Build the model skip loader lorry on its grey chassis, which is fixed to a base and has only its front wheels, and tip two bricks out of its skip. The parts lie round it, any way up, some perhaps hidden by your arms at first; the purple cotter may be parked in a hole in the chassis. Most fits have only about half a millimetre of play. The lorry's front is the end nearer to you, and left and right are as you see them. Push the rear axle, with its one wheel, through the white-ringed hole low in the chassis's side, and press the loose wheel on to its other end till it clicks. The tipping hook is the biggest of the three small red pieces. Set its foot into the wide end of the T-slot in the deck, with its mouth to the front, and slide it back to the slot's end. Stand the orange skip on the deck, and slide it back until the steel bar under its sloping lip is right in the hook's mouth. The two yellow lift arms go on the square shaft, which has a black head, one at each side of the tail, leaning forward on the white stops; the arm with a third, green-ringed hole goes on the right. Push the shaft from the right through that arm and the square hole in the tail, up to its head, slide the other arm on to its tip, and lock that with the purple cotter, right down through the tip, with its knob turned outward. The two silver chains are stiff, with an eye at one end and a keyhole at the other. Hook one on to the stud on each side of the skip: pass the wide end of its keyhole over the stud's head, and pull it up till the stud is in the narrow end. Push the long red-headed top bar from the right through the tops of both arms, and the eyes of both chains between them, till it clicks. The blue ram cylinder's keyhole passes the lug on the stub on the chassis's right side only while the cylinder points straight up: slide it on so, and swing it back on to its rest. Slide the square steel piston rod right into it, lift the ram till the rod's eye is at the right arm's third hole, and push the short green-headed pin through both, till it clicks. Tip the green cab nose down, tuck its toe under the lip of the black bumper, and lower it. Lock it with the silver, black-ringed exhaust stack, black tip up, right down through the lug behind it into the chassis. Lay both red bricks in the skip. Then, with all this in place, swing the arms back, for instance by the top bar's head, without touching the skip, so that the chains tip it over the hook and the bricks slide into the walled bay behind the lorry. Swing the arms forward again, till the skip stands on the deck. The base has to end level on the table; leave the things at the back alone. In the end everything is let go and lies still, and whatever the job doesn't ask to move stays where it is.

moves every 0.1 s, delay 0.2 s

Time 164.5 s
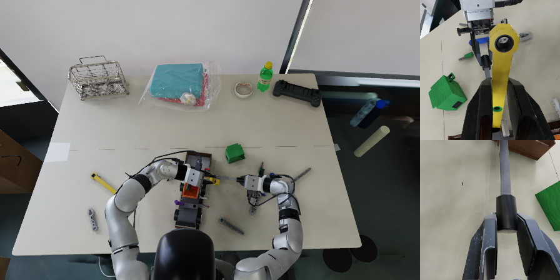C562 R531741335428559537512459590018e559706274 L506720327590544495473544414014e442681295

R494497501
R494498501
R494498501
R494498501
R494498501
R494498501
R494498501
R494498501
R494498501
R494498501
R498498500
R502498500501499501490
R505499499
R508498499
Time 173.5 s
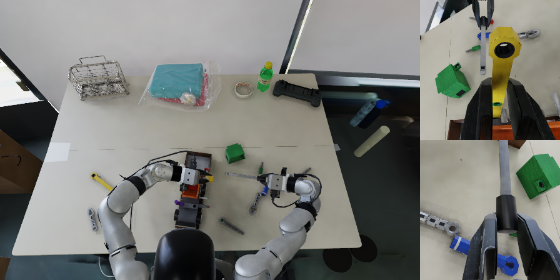C562 R548732333427557538513457590018e559697282 L503719329591542504484542411014e438680294

Re496503503 L492504505500496503490
Re496503503 L493504505500497503490
Re496503503 L493504505500498503490
Re496503503 L493504505500498503490
Re496503503 L493504505500498503490
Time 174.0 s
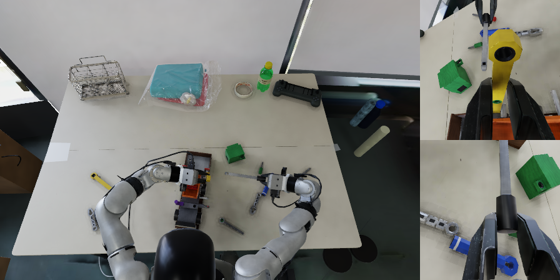C562 R548731333427557538513457589018e559697282 L502719329590542507487542410014e437679293

Re496503503 L494504505500498502490
Re496503503 L495503504500498502490
Re496503503 L496503504
Re496503503 L501498500
Re496503503 L502498499
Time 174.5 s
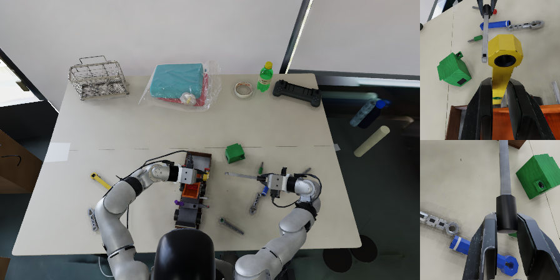C562 R548732333427557538513457590018e559697282 L500721330589545508487541410014e437678293

Re496503503 L502498499
Re496503503 L501498499
Re496503503 L501499499
Re496503503 L501499499
Re496503503
Re496503503
Re496503503
Re496503503
L501498499
L500498499500501500490
L500498499
Re496503503 L500498499
Re496503503 L500498499
Re496503503
Re496503503
Re496503503
Re496503503
Re496503503
Re496503503
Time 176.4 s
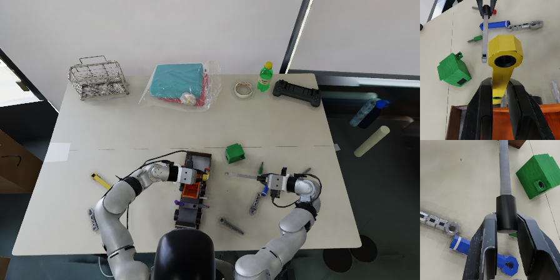C562 R548732333427557538513457590018e559697282 L499720330589545508487541410014e436678293

Re496503503
R496503501e498502502
R488509503499499501490e497504502
R476517504499498502490e496506502
R469522504499497503490e495507502
R467524501499496503490e496506501
R475519499499498502490e497505500
R486510498e501500499
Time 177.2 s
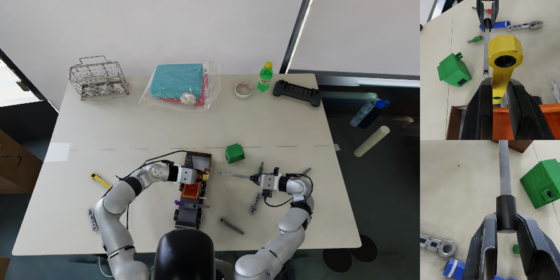C562 R541737335426556537513457590018e558698282 L499720330589545508487541410014e436678293

R493505497
R497502499
R498501499
R498501499
R497501499
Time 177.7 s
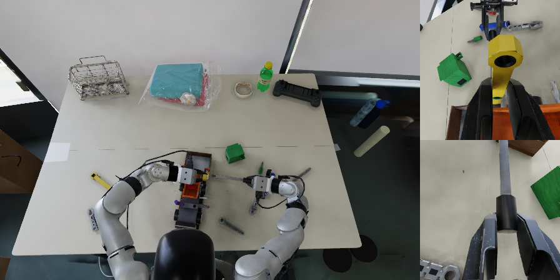C562 R537740334425555536512458590018e558698282 L499720330589545508487541410014e436678293

hold
hold
R497500500
R496500500
R495500500
R496499502
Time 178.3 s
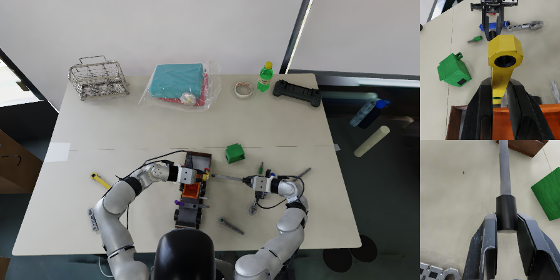C562 R536740334424555536512458590018e558698282 L499720330589545508487541410014e436678293

R497499502
R499499501
R500498501
R500498501
R500498501
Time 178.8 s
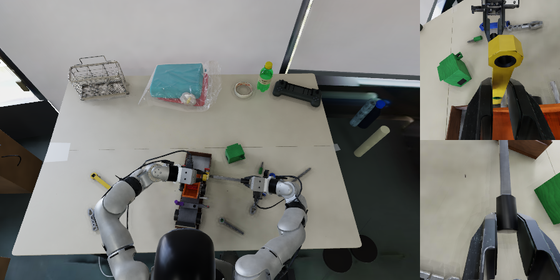C562 R534741334424555535512459590018e559697282 L499720330589545508487541410014e436678293

hold
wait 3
R499500501
R497500501
R496500501
R494500500
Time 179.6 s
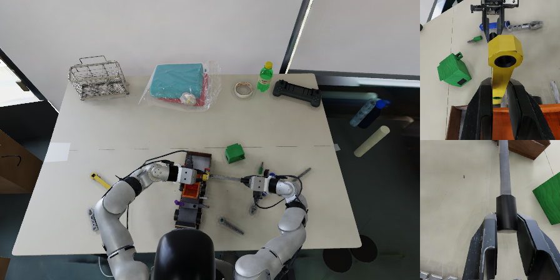C562 R534740334425555536512458590018e559697282 L499720330589545508487541410014e436678293

R496500500
R495501500
R496501500
R498501500
hold
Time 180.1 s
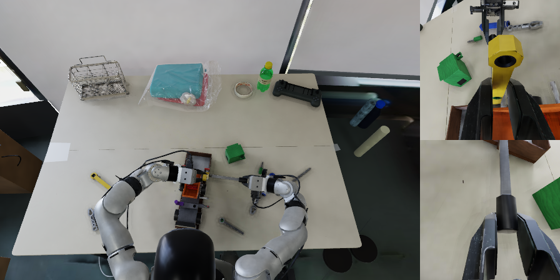C562 R533740335424555536512458590018e559696282 L499720330589545508487541410014e436678293

hold
R497501501
R496501501
R494501501
R494501501
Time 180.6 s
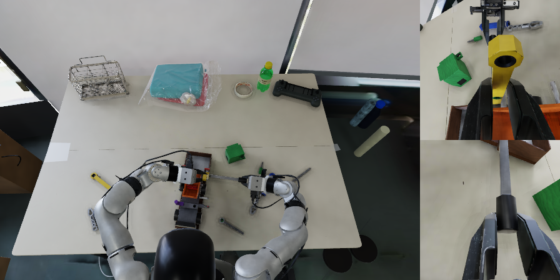C562 R532740335424555535512458590018e560695282 L499720330589545508487541410014e436678293

R495501501
R495501501
R497501500
hold
hold
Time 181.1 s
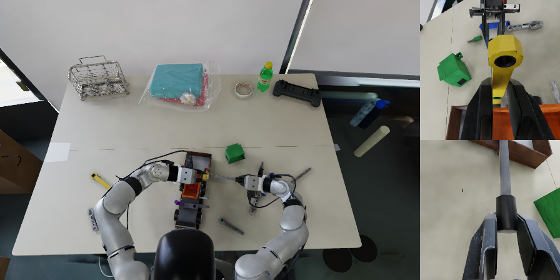C562 R529740335424555535512458590018e560694282 L499720330589545508487541410014e436678293

hold
hold
L500500500500500500514
L500500500500500500513
L500500501500500499510
L500499502
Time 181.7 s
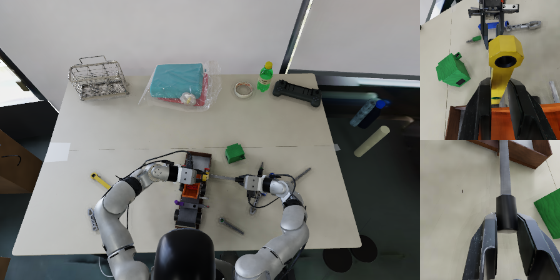C562 R529740335424555536512458590018e560694282 L499720329589546507486541410020e436678293

L500499503
L500498502
L490493501
L480489499
L469486502501499502500
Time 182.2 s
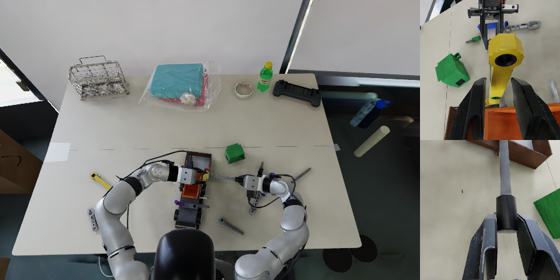C562 R529740335424555536512458590018e560694282 L499720330589546507486541410025e436678293

L464486504503499504500
L462499508504498506480
L464512509504497507480
L465526512505496508490
L465533512505496509500
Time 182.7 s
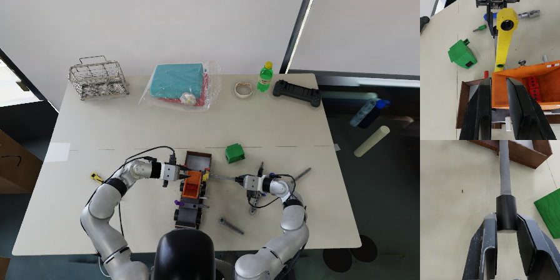C562 R529740335425555536512458590018e560694282 L484716332587548512488543411009e430676289

L471535511504497508500
L477534509504498507505
L490528508503499504505
L500522507502500503500
L503511505
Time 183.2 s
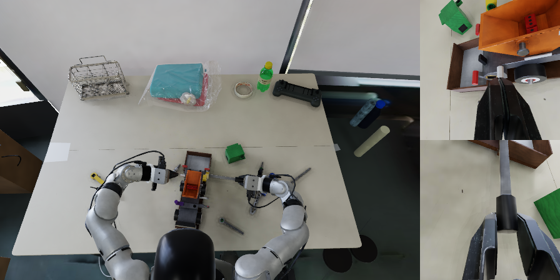C562 R529740335425555536512458590018e560694282 L473730336581556518488546412001e430684289

L499504504501499501505
L497501502501499501505
L497501501
L498501500
L498502499
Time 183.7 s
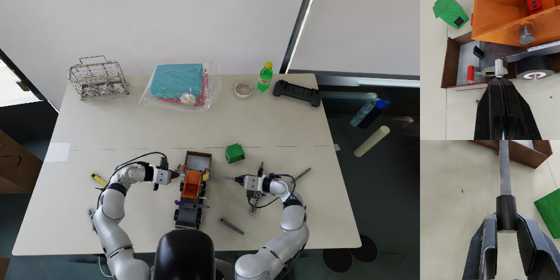C562 R529740335425555536512458590018e560694282 L474734337580557519487547413001e433688290

L498502499
L499501500
L499500500
hold
hold
